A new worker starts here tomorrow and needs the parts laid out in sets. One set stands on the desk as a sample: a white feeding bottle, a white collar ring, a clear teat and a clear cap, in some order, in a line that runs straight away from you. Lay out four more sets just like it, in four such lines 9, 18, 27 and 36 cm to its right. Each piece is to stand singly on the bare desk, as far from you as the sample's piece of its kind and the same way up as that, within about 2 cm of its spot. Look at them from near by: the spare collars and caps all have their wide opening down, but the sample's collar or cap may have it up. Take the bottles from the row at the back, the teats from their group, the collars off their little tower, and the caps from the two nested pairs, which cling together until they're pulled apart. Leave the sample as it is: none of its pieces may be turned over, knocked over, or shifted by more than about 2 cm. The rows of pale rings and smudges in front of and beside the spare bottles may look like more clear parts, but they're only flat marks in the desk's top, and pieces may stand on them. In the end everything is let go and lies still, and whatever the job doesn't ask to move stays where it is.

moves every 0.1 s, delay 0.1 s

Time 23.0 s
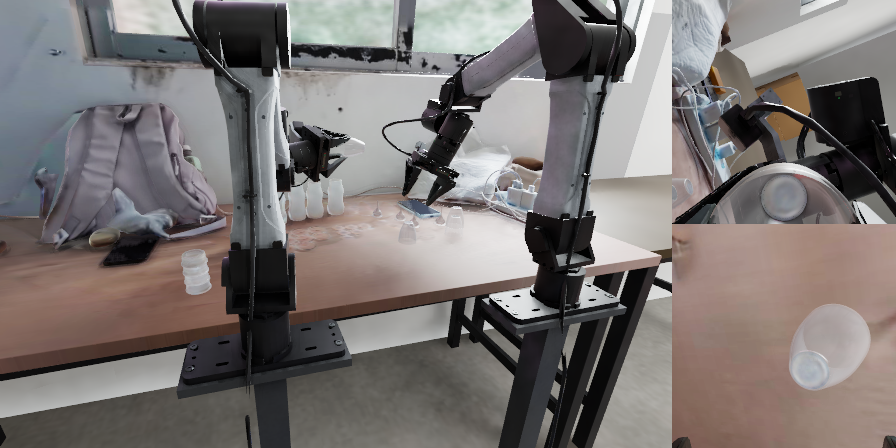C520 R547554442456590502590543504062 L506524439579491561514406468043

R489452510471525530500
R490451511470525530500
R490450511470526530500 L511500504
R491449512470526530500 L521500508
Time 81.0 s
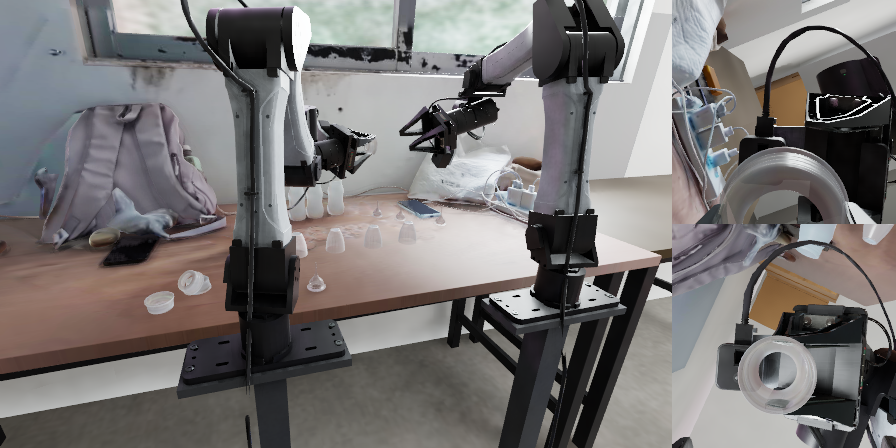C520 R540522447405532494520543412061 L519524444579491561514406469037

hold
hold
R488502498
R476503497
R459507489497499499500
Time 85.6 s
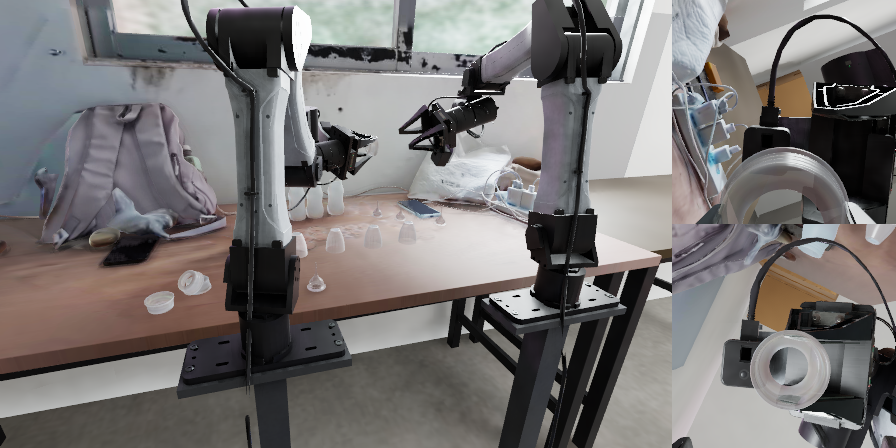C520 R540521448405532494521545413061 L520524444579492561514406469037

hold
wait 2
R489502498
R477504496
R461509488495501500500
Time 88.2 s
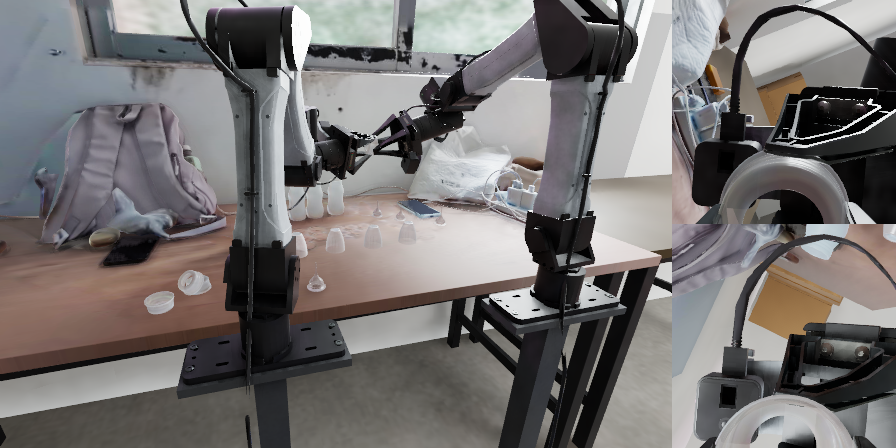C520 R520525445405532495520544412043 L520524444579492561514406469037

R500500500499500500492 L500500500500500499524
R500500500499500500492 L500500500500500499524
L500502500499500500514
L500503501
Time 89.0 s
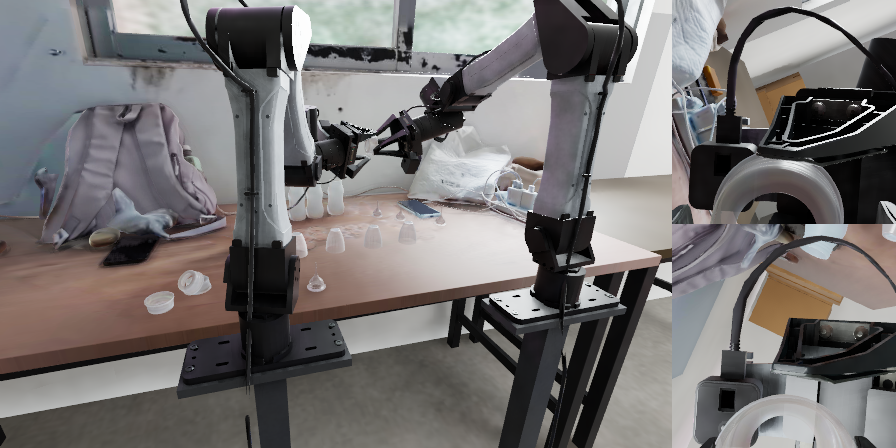C520 R521525444406533494520541411043 L520524444579492561514406469060

R510512498521485499490 L450507472491494512500
R493516497536477499490 L440515455485489521500
R480523489542471499490 L439513443489488530500
R474526485544468497490 L439510444494489535500
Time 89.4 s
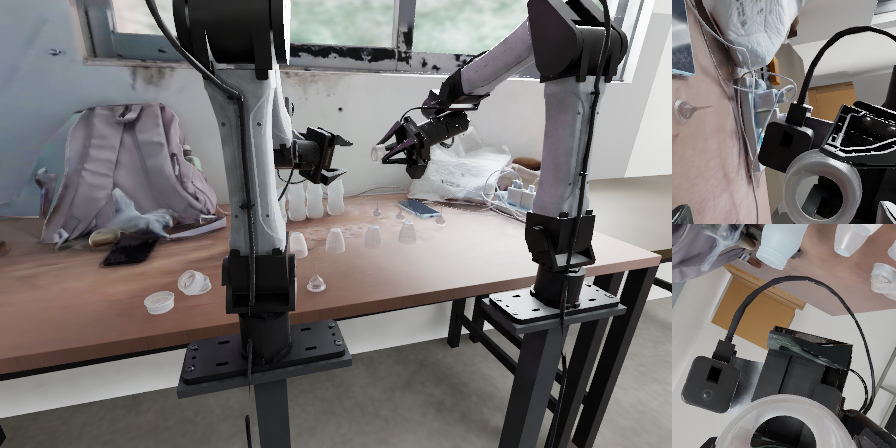C520 R523530440409538485534549420043 L503530435572518567526403498060

R474529485544468496490 L437515450494490539500
R475531487544469495490 L432512458495489542500
R476532486543469495490 L429512460493490545500
R476533487542470494490 L426517459489489545500
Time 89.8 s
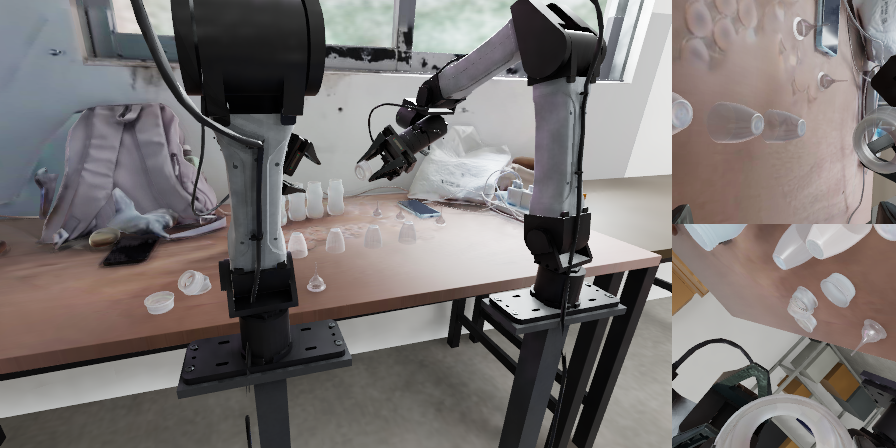C520 R514538431418550472557572459043 L484537414552554566552419526060

R476534488542470494490 L424520457485489545500
R476535488541470493490 L422523453481488544500
R478538487539470492490 L421524449478487543500
R478540487539471491490 L421524446476486542500
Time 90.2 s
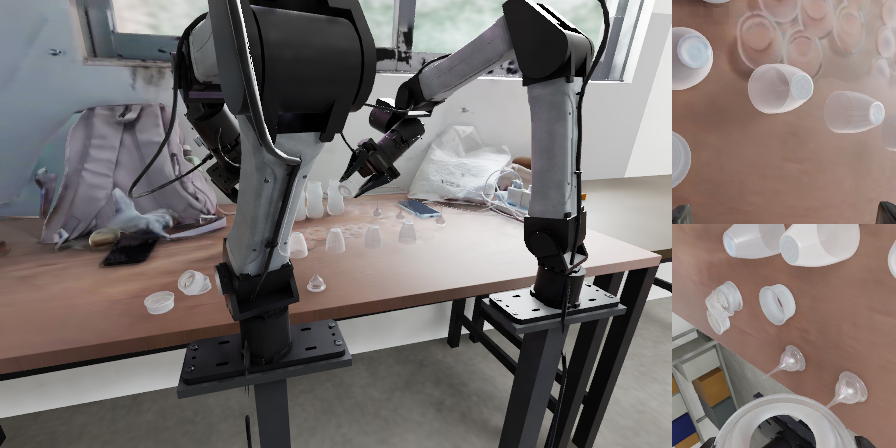C520 R505545423430565470565575510043 L463543399516580558572451549060

R479541488539471491490 L430521449477487537500
R481543486538471490490 L441522450477488531500
R482545486537472489490 L463520463482493520500
R483546487537472489490 L480516476487496511500
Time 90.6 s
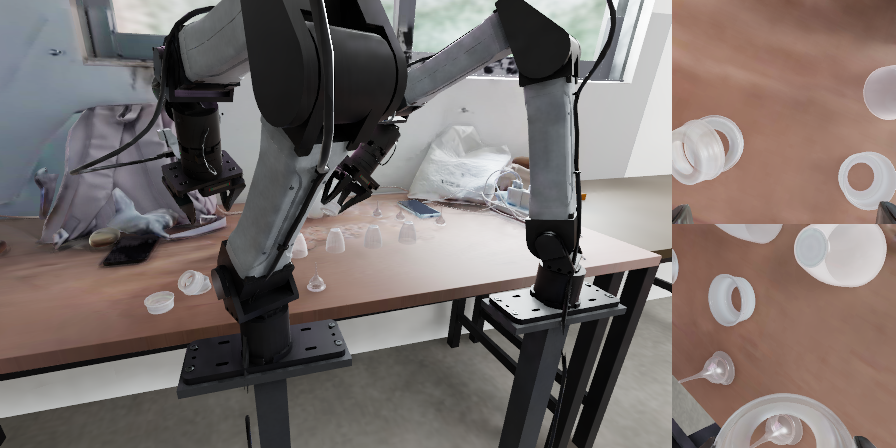C520 R495553415441578478557559557043 L443547386479589541575488565060

R483546488538472488490 L491511485492498505500
R483547488538472488490 L495511489494499502500
R484551490537474488490 L497510491495499501500
R487555492536475488490 L498510492496499501500
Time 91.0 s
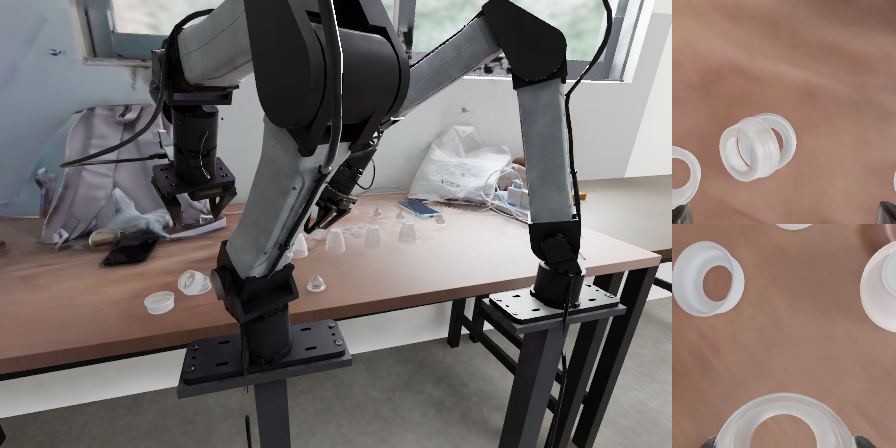C520 R486563406450586492537529588043 L440548383472589536575497566060

R496551499526484490490 L499509493497499500500
R503544505517491491490 L499506496
R506529509510496493490 L500502498
R505519509507498495490
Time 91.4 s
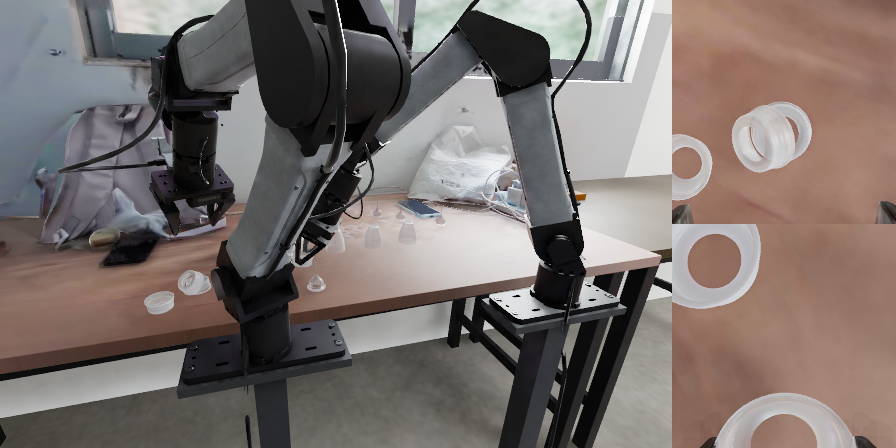C520 R482575403455589504521506598043 L440550381472590533574499567060

R504514506504499496490
R504513505503499497490
R504513504502499497490
R504513504502499497490
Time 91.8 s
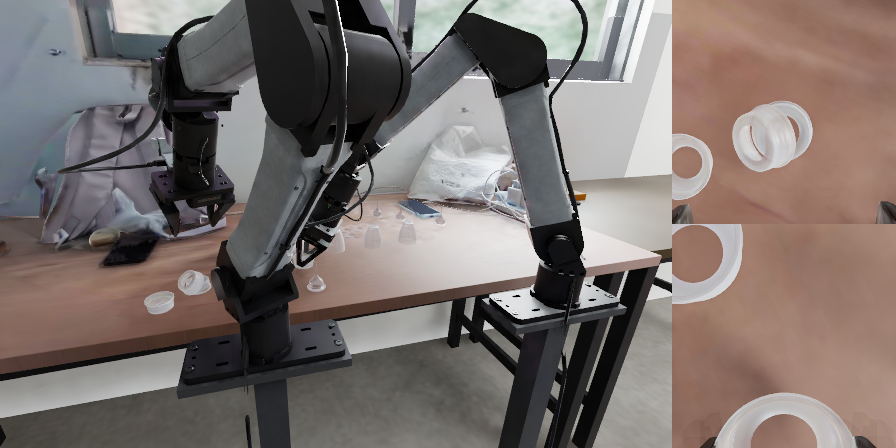C520 R483576404456590507520503598043 L440551381472590532574499567060

R504512503502500497490
R503507503
R501503502
R501503501
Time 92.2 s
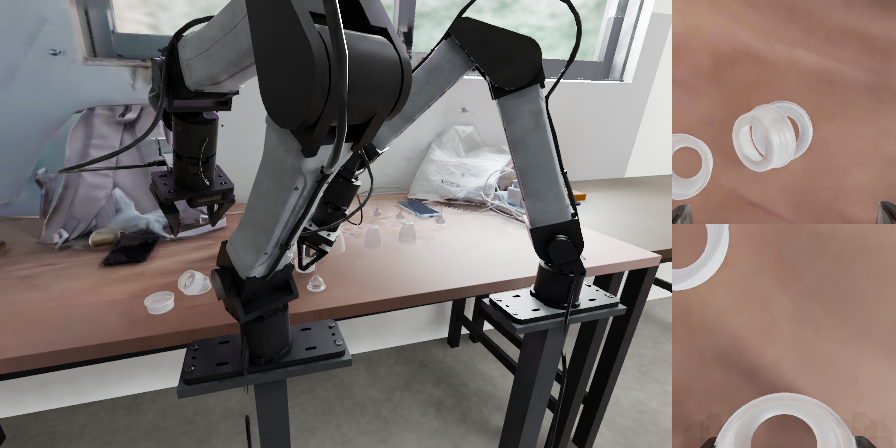C520 R483578404458590508520501598043 L440551381472590533574499567060

R501503501
R501503500
R501503500
R501503500
R501503500
R501503500
R501503500
R501503500
R501502500
R501502500499500499526
R501502500500500499526
R500492500500500502516
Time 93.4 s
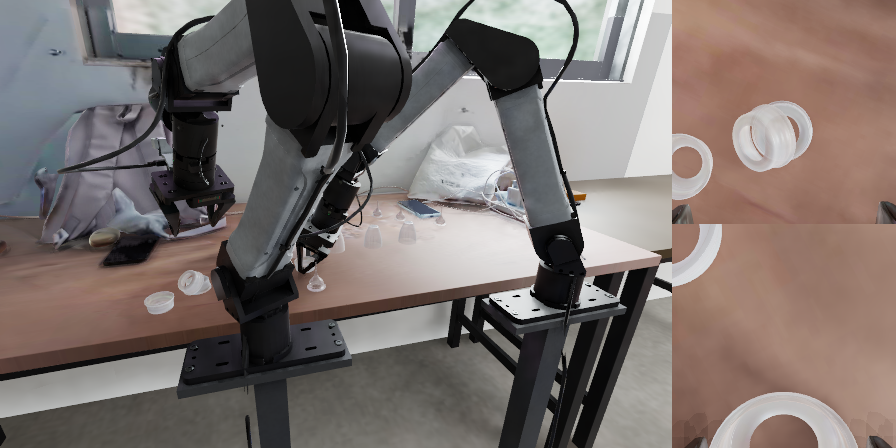C520 R484580404459591508520500598059 L440551381472590533574499567060

R498479500501500505500
R501464502501501505500
R504448505501502505500
R517439527502510507500
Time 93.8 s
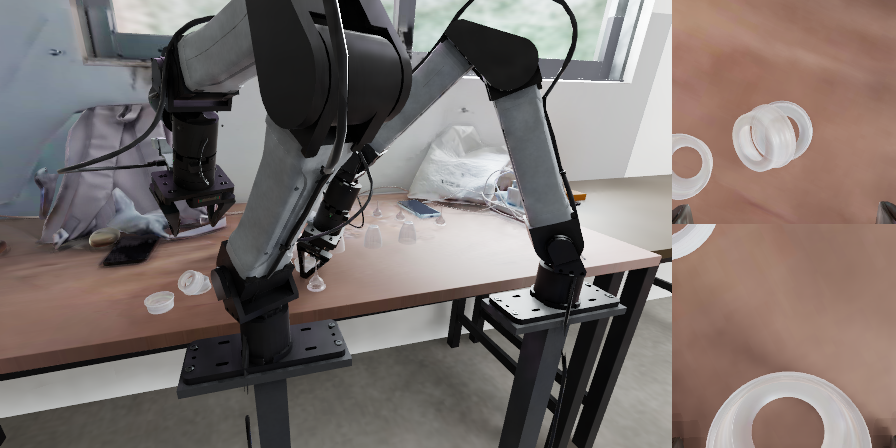C520 R486580403463593507520500598067 L440551381472590533574499567060

R524435550503518510500
R536445567504524510500
R544460569503527508500
R550472566502527506481
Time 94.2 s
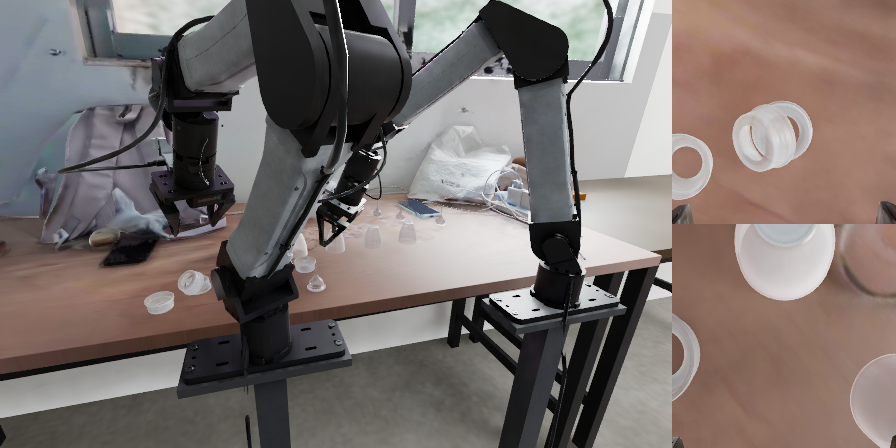C520 R497568419463592516538500592067 L440551381472590533574499567060

R555478563501527504481
R555477562502527504490
R554475563503526504500
R553473564504526505500
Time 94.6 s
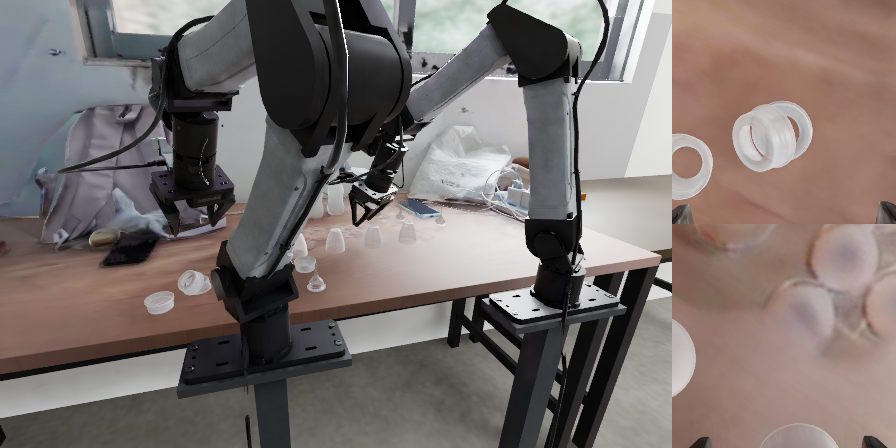C520 R517568441471592525564500576049 L440551381472590533574499567060

R550471568505527505500
R548471571505527505500
R550477571504527504500
R544480561503523503500
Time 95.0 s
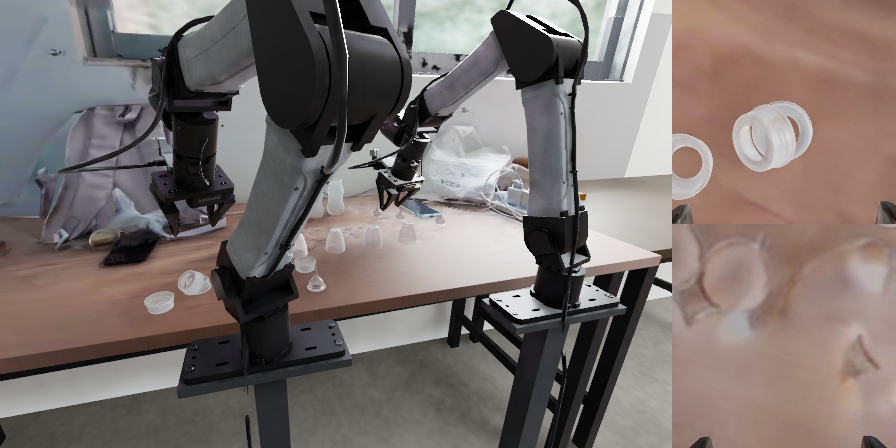C520 R536565462479592533584499554049 L440551381472590533574499567060

R537480552504520503500
R518479533505512503500
R506479520505507503500
R499480511504503503500
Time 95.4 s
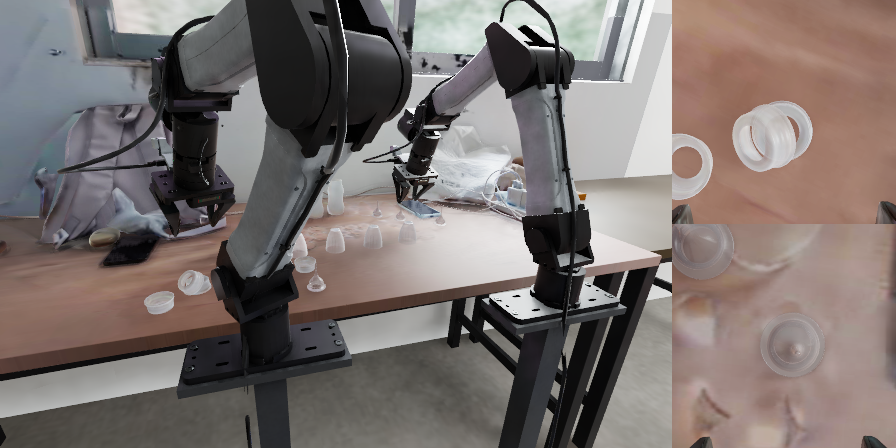C520 R548564475487592536593499537049 L440551381472590533574499567060

R498481510504502504500
R498482509504502504500
R498482509504502503500
R498484508504502503500
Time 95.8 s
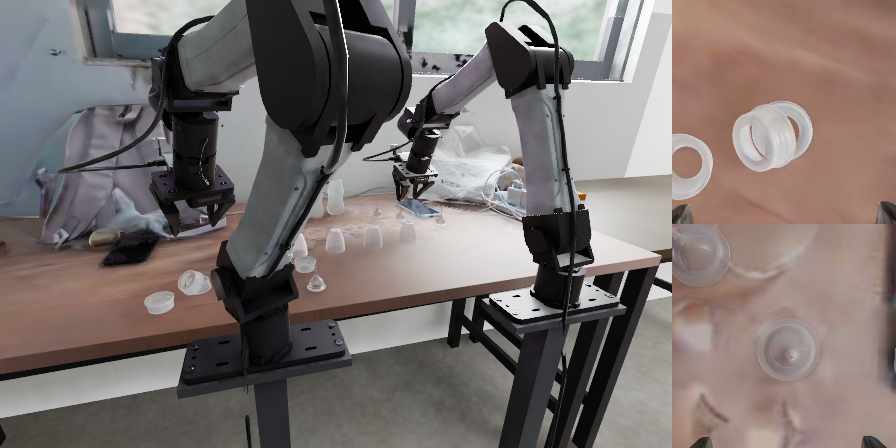C520 R548563476487592537593499536049 L440551381472590533574499567060

R499487505503501503500
R499491502
R499492502
R498492501
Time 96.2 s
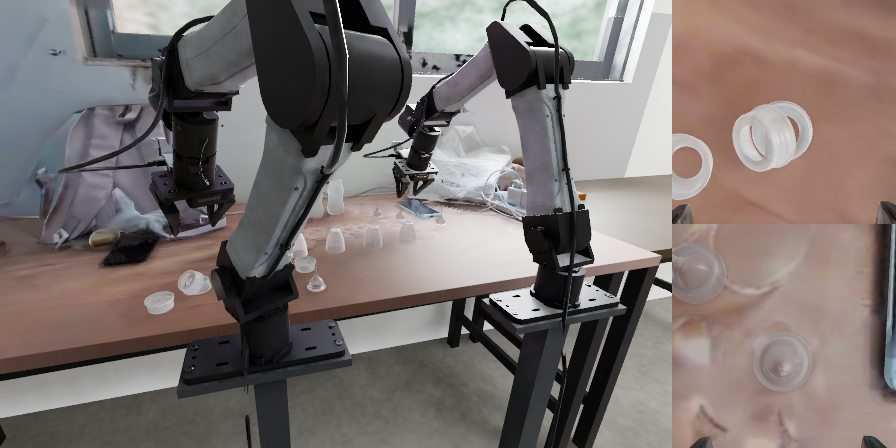C520 R548562478486591538594500534049 L440551381472590533574499567060

R498492501
R498493501
R498493501
R498496500
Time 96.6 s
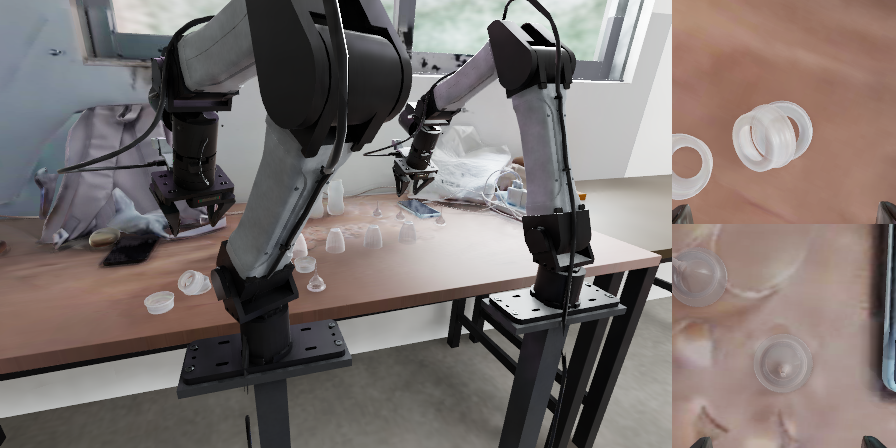C520 R548561478486591539594500534049 L440551381472590533574499567060

hold
hold
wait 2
R499513503 L492505490500508500500
R498524506 L485510481499516501500
